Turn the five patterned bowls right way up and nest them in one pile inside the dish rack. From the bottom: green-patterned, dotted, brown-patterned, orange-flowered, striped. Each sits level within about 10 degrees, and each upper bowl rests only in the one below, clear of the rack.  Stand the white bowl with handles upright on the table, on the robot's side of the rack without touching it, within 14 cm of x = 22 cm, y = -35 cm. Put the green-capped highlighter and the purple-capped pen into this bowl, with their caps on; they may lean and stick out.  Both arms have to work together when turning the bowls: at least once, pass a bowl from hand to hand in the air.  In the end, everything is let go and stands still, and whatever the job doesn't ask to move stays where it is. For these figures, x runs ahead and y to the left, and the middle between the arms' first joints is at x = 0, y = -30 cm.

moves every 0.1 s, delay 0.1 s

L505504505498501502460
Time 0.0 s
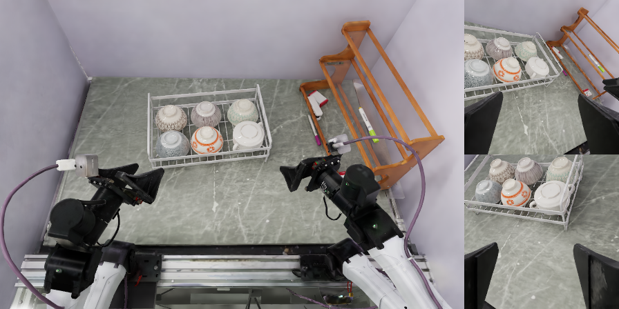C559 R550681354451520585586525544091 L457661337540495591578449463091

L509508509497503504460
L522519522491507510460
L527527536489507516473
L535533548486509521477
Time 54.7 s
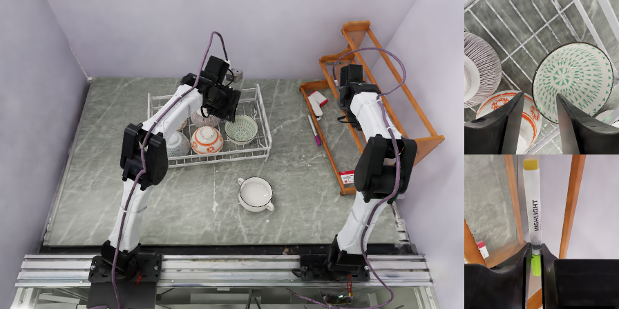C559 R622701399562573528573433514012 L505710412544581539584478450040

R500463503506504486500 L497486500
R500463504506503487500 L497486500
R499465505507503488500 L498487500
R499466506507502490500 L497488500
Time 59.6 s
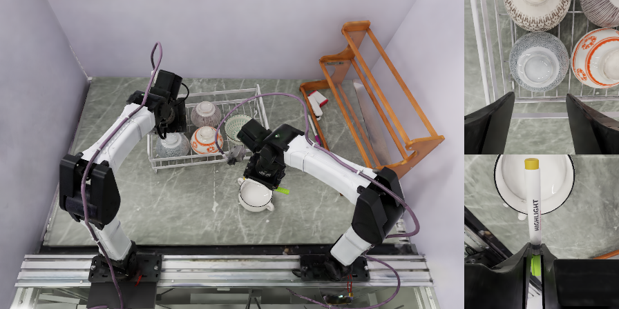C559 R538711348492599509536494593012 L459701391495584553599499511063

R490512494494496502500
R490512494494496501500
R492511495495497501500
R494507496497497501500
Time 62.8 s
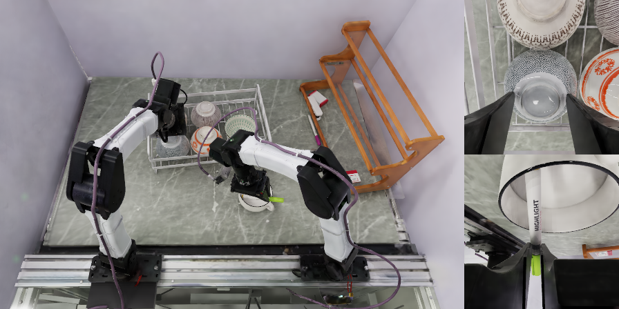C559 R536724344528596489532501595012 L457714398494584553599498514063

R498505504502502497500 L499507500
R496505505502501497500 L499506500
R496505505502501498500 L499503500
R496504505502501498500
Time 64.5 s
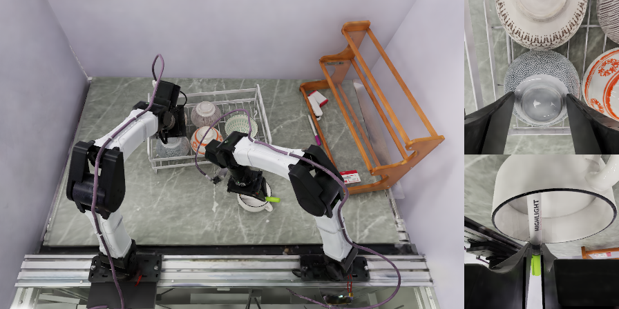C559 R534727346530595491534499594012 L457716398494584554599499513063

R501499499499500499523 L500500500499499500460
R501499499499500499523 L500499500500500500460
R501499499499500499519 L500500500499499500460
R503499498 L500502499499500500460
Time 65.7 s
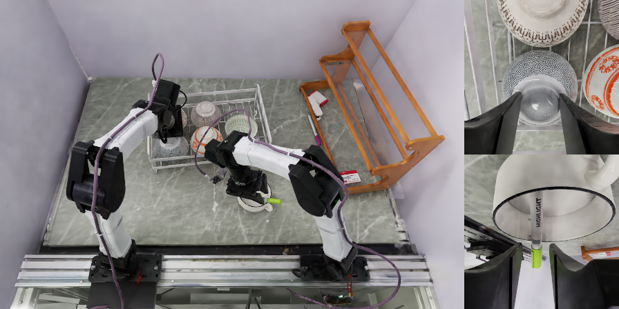C559 R534726346528596492534498594034 L456715397494586551599500513046

R487453517504508533500 L515443512504499499490
R481459527501512536500 L517436512504500499490
R472462533500514539500 L516434510
R465461536501514542500 L520435508501499494490
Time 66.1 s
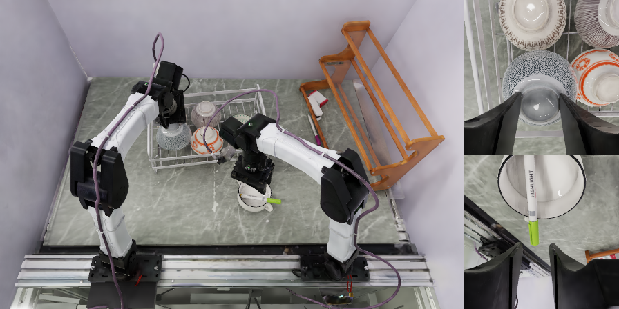C559 R533713350503600493543505590034 L460700401496585553599498512046

R462457536502514545500 L525437508501499489490
R460452536503514546500 L523454501501500478490
R458448538504515547500 L521469495502501470490
R457446540504516548500 L516484490502502463490
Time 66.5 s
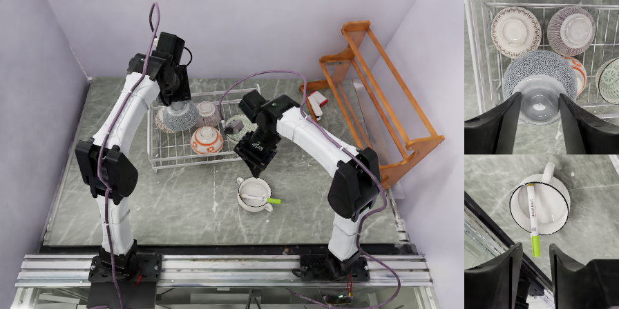C559 R526705359470595494554523581034 L466683406505583555598486513046

R457444541505516548500 L511480494506501458490
R458441542505516549500 L513466502513500454490
R459439541506516549500 L518455508519501451490
R461439540506515548500 L523451510521502450490
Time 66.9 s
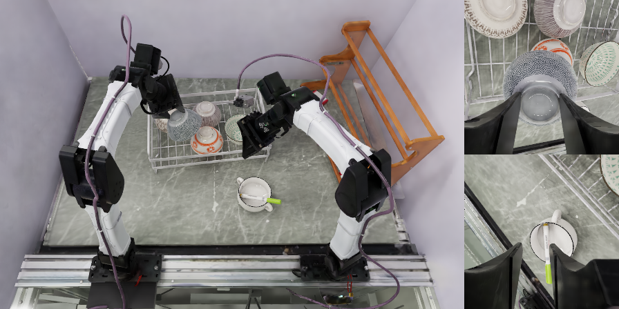C559 R517696370437578503557543570034 L464689401529582549588457521046

R462438540506515548500 L523452510522503450490
R463434542507515548500 L522451509522504450490
R466430543508515548500 L520449508522504451490
R469425543510515548500 L519445507523505451490
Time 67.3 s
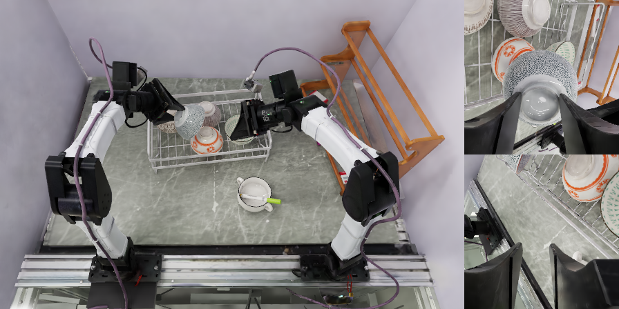C559 R507688380416552517552565556034 L466690401556561557560424523046

R472421542511515548500 L517440505524505452490
R477423537512514545500 L514438502525505456490
R481427533512513541500 L512437499525505461490
R487441527511511533500 L509439498524506469490
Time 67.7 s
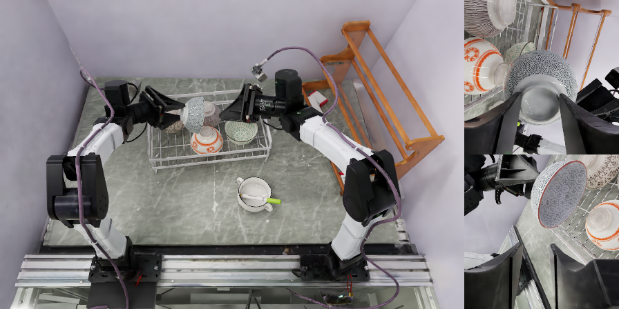C559 R499675391408521532535580549034 L468688403571531563523405521046

R493455521510509525500 L507446496521506477490
R497468511509505517500 L505457496517506485490
R499475504509503512500 L503467495514505492490
R500481500509501508500 L502474494512504495490
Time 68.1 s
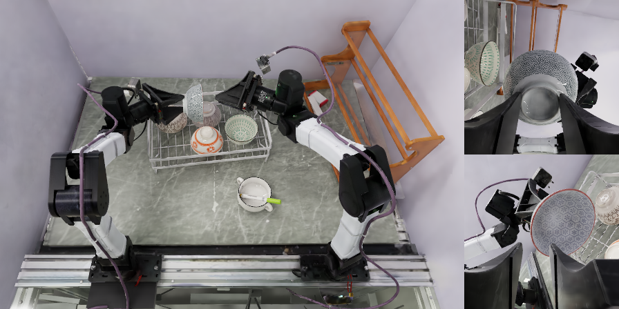C559 R496666397409501541523585548034 L470680404576508565502401510046

R500486499508501506500 L502480494510503498490
R500489499508501504500 L502484495509502498490
R500490499508501504500 L502487496507502499490
R500490499508500504500 L501489497507501500490
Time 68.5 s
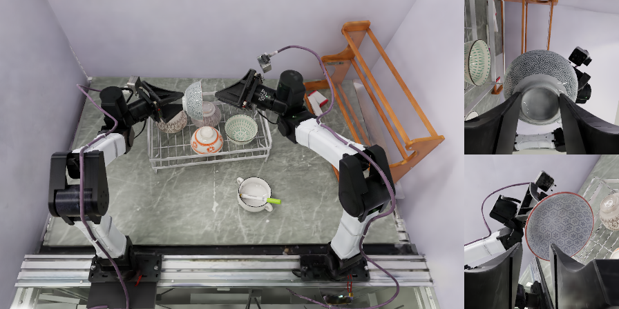C559 R496665398409498542521585549034 L470676403577503564499400506046

R501488499507500503500 L500491499505500500490
R501488500507500503500 L500494500503500501490
R501491500505500502500 L500496500
R501494500503500501500 L500498500
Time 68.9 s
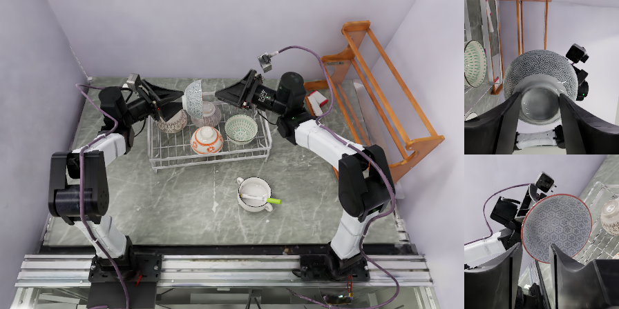C559 R496663398409494542519583553034 L470674402578500563498400501046

R501497500 L500498500
L500498500
L500498500
L500498500
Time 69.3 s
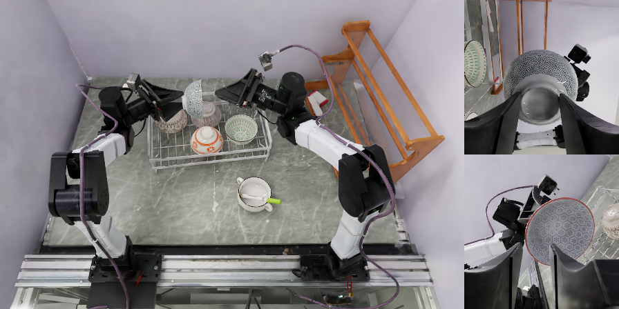C559 R496662398409493542518582554034 L470675402578500563499400501046

L500497500
L500497500
L500496500
L500496501
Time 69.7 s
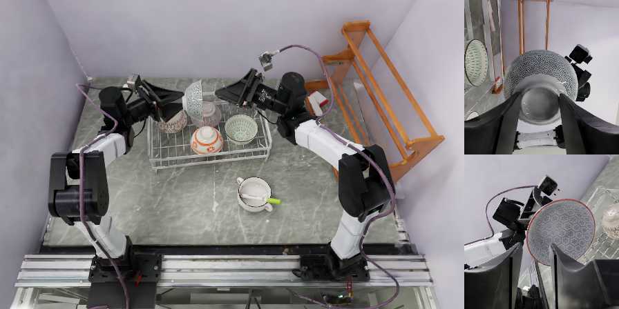C559 R496662398409493542518582554034 L470675402578501563499400502046

L500497501
L500498501
L500498502
L500498501
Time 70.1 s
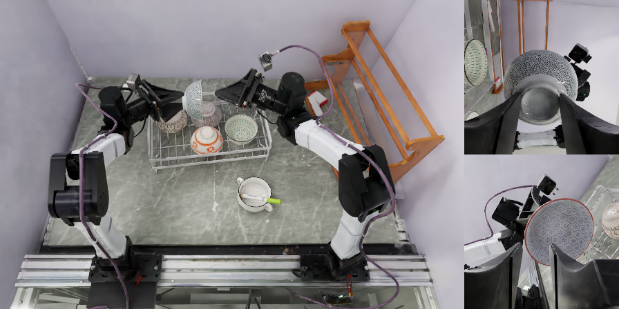C559 R496662398409493542519582554034 L470675402578500563499400502046

L500498501
L500498501
R500498499 L500498501
R500497499 L500498501
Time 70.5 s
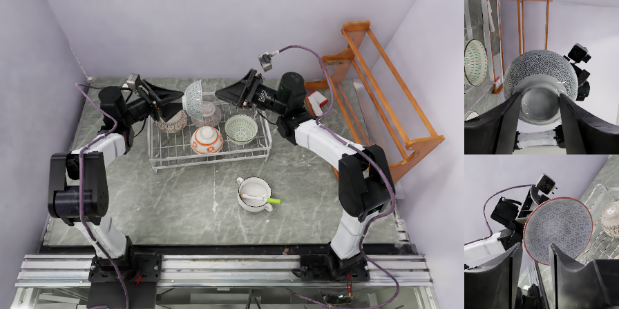C559 R496663398409494542519582554034 L470674402578500563499400501046

R500497499
R500498499
R500498499
R500498500
R497498498501500501530
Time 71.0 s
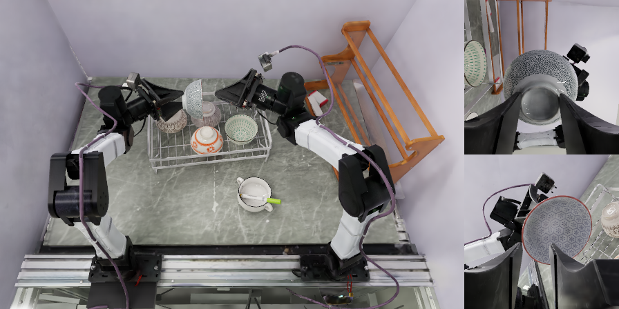C559 R496663398409494542519582554034 L470674402578500563499400501046

R494498497501500501530
R487498494501501501521
R479498490
R474498490
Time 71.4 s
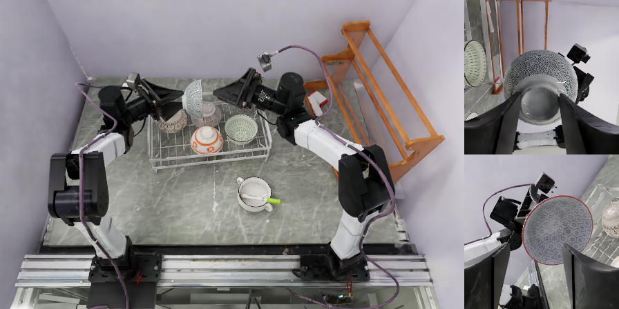C559 R495663397409494542519582554064 L470674402578500563499400501046

R473498493
R477498498
R480498503500503501500
R484499506500503501500
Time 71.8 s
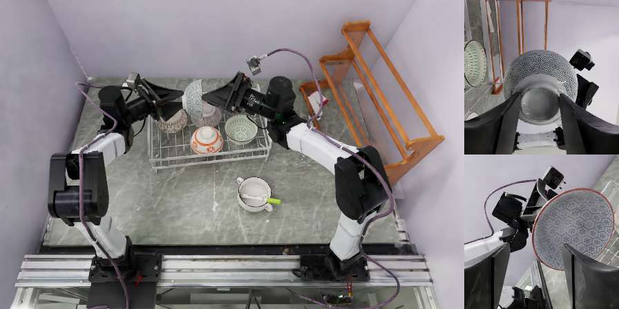C559 R488662393409493541518582555064 L470674402578500563499400501046

R486503507
R489508508
R491509508
R492508507
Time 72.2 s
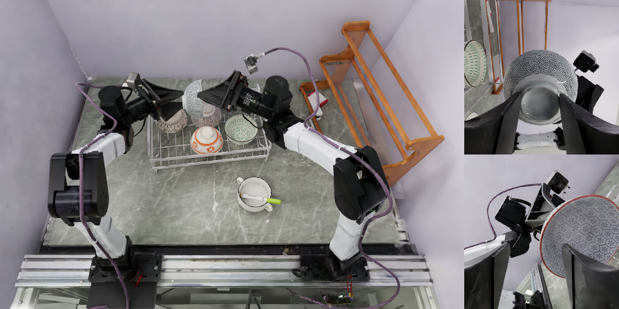C559 R486660393410491542518581555064 L470674402578500563499400501046

R493507506
R493506505
R493507505
R493506504
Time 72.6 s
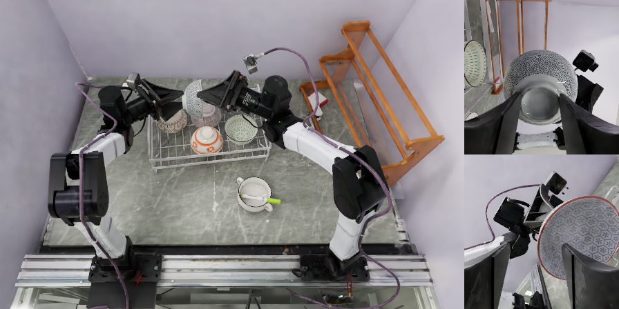C559 R485661394410492543518582555064 L470674402578500563499400501046

R496505503
R498501501
R500498500
R501497500
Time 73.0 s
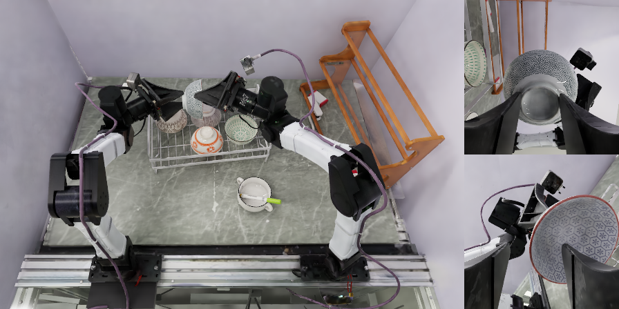C559 R484663395410493543519582554064 L470674402578500563499400501046

hold
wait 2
R500499499500500500460
R500499499500500500460
R500499499500500500460
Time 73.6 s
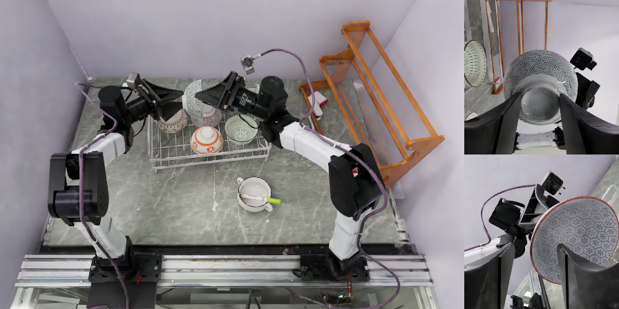C559 R484662395410493543519582554039 L470674402578500563499400501046

R500499499500500500475
R500499499500500500480
R501499500500500500494
hold
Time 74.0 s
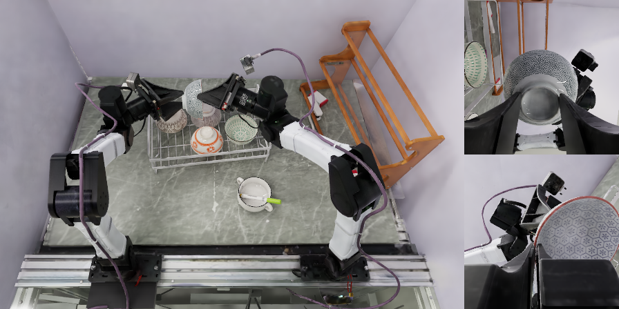C559 R483662395410492543519582554004 L470674402577500563500400501046

hold
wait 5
L500500499500500499521
L500500499500500499521
L500500499500500499520
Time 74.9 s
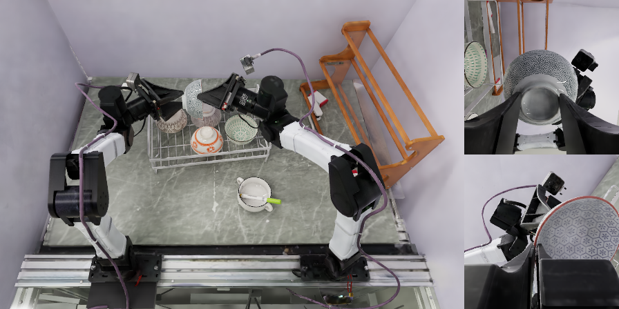C559 R483662395410493543519582553004 L470674402577500563499400501055

R501497499 L500503499
R500496499 L500503499
R500496499 L500503499
R500496499 L500503499
R504496500 L492503498
R509497500 L484504497
R514502499503500494498 L479509501499500509500
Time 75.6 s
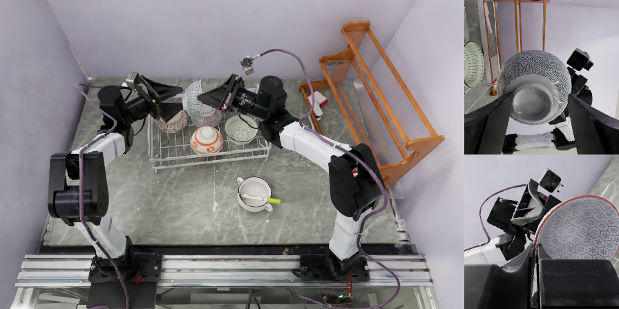C559 R483663395410494543520583553004 L470673402578499563498400500066

R519509498503500487498 L476515505497499517500
R523515496504500476498 L482522509494499528500
R522517491506500468498 L488527510492499535500
R520518488507499462498 L491535509490498540500
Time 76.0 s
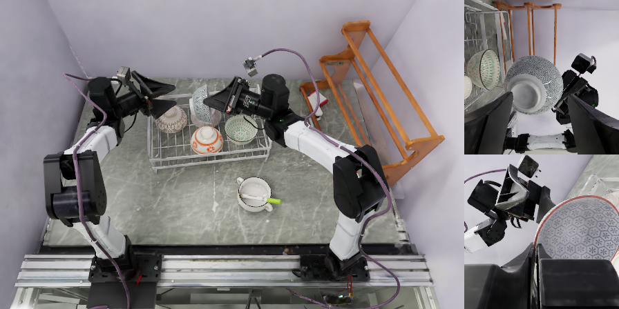C559 R488669395411507544532579552004 L463673406576509564512401499067

R519517489508499459498 L490546508487497543500
R522521490507500457498 L490556507484496544500
R522528487506499456498 L489564507481496545500
R522534484504499455498 L485567505480495546500
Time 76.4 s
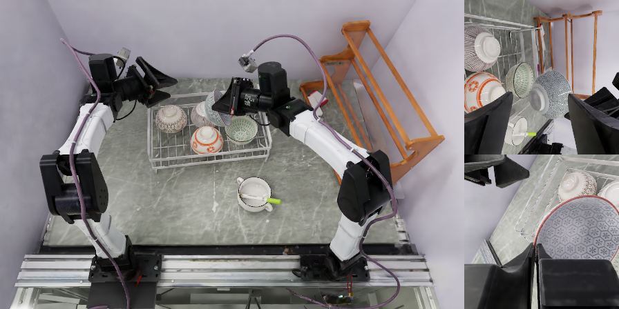C559 R494674394419536546558559556004 L461675412565534568547412500067

R522539486503499453498 L482564504480495547500
R523544489503501452498 L480557503482495547500
R525548491502501451498 L478553502483495548500
R529549491502502451498 L476550501484495548500
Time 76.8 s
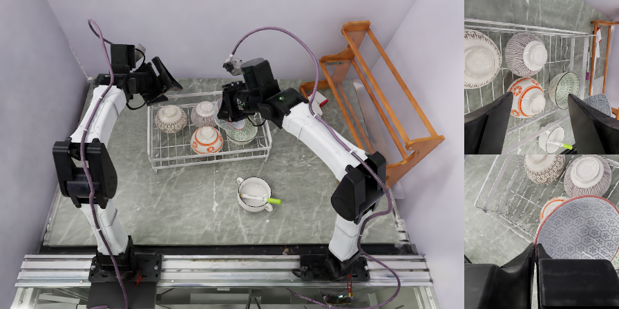C559 R498681390438562548575529560004 L461686418542563566577437510067

R531544492502502451498 L474549501484495548500
R530536494503502456498 L473544499485495544500
R528529495503502460498 L473539497485495541500
R525521496503502469498 L474531493487496532500
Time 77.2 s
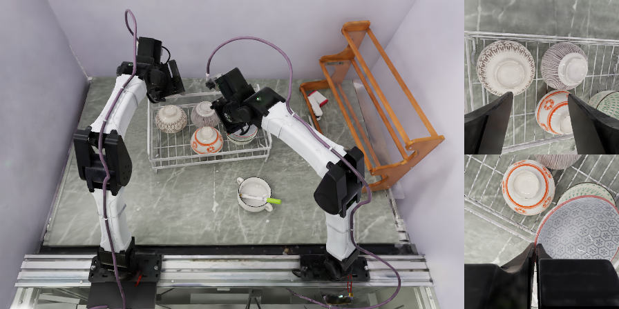C559 R503693388467581549580496560004 L459696423513578561594471516067

R522514497503502476498 L477523491489497526500
R517507499502502483498 L480517487490498518500
R513503500502502488498 L483512488492498513500
R508502500501502491498 L488511488493499510500
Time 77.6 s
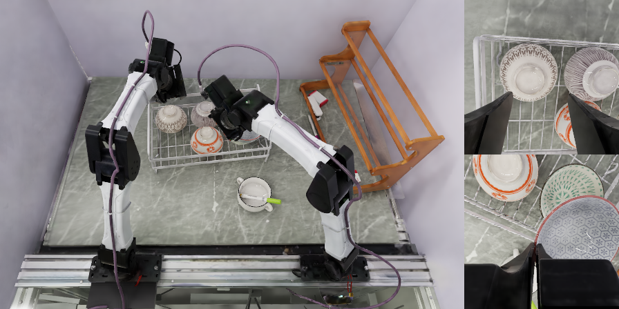C559 R507697387483584551578480560004 L456700424497581558597490520067

R506503499501501493498 L490511489493500508500
R505503499500501494498 L492511489493500507500
R504503499500501494498 L493511489493500507500
R503503499500501495498 L494510490493500506500
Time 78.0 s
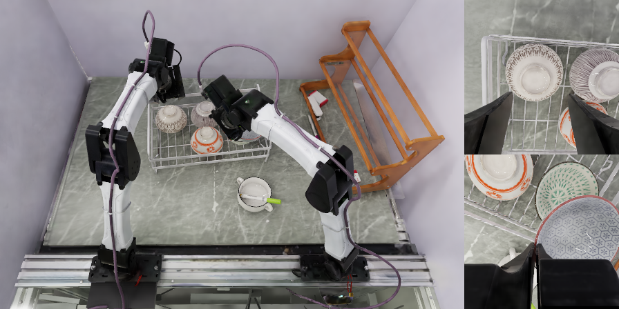C559 R509696387485584552577477559004 L454701423493582557598493521067

R503503499500500496498 L496508492495500504500
R503502499 L498504495497500502500
R502500500 L499501497
hold
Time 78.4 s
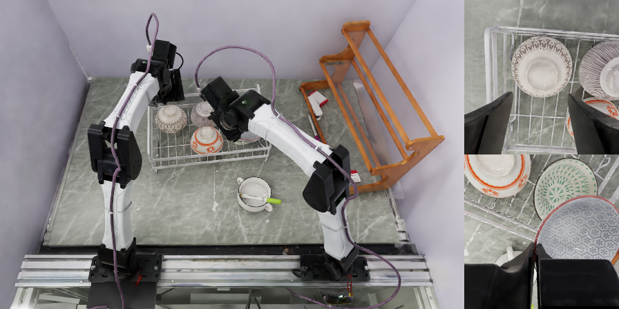C559 R509697387489585552576474559004 L453703421490584553598499521067

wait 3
R499501504 L500502502
R498502508 L499505504
R495505516 L499514508
R493508524 L498522512
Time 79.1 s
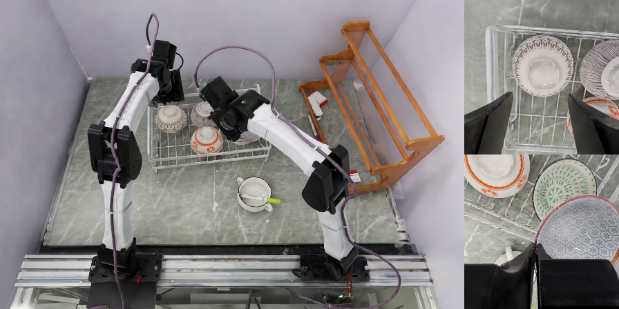C559 R509697388489585552576473559004 L453703421489585552598499521067

R492513527 L498530515
R494517529 L499536515
R498522523 L499534512
R499522516 L498527511
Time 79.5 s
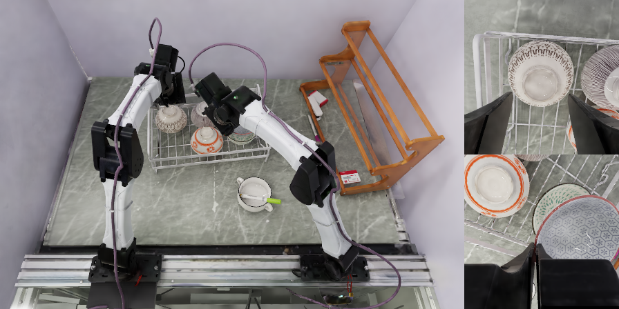C559 R505701395489584553576472559004 L453710424489585552598500520067

R500516509 L497517509
R498514506500500503498 L497511508
R498517505500501503498 L497510507
R499519504 L496511505
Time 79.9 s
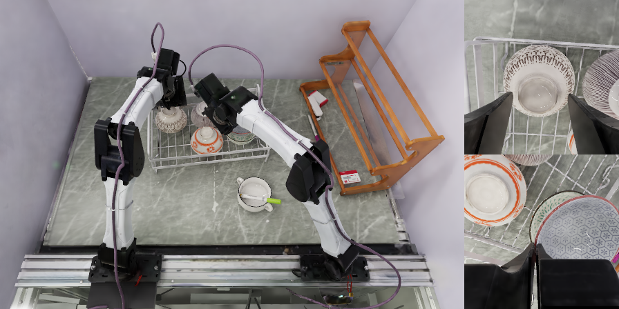C559 R504706398491585552575472559004 L454713425490584553598500520067

R500514504500501503498 L496511504
R498510505501501504498 L496511503
R499511504500501504498 L496511502
R500508504500501504498 L497510502
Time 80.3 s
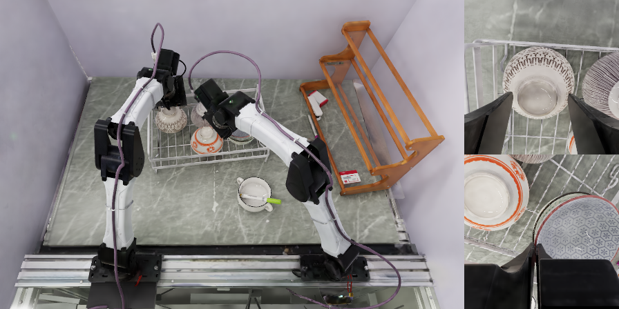C559 R504711398491585551575472560004 L454714426490584553598499520067

R500506504501501504498 L497510502
R500505503501501504498 L497509502
R501504503500501504498 L499506502
R501500503500501504498 L501502501
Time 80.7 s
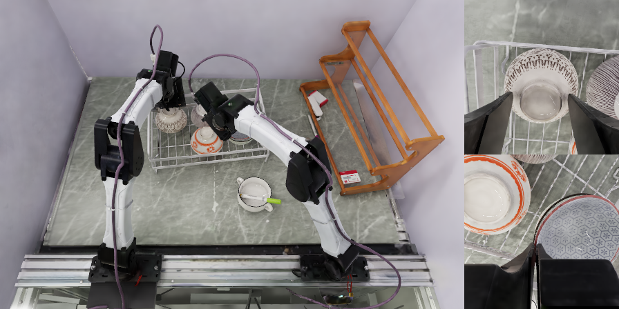C559 R504713398491585551575472559004 L452716426489584553598500521067

R501498502500501504498 L503500501
R501498502500501504498 L502499500
R501498502500501504498 L502499499
R501498502500500504498
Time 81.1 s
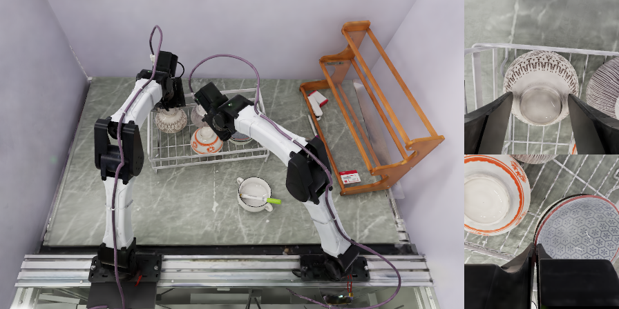C559 R504714398491585552575472559004 L452716426490584553598499521067

R501497501500500504498
R502497500
R503497500
R502497500
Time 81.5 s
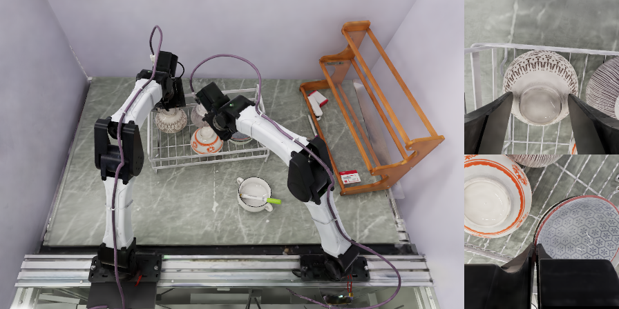C559 R504714399489585552576474559004 L452716426490584553598498521067

R501498499
R500498498
R500498498
R500498499500500499538 L500499500500500500460
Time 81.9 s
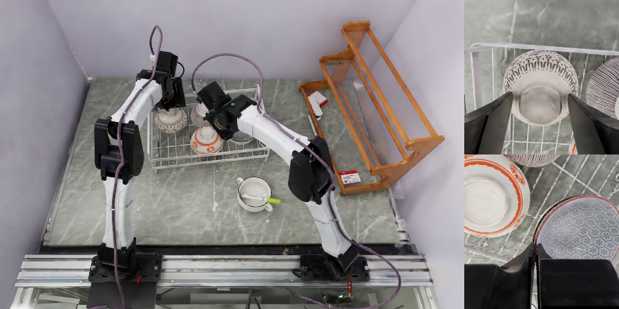C559 R504714399488585552576474559004 L452716426490584553598498521067

R500498499500500499538 L500499500500500500460
R500498499500500499531 L499499500500500500460
L500503498499500500460
L500501499499500500460
